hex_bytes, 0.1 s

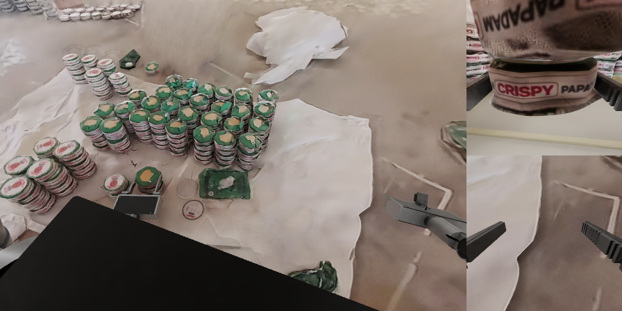R 559 686 346, 24 67 71, 95 -1 -32, 92. L -356 769 495, 3 5 100, -100 -1 3, 88. Base. Head 20 52. Camera 848, -1 79 62, 100 1 0

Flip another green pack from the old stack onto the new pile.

8008008008008008000008008008008037F67FC7D5800800800800800
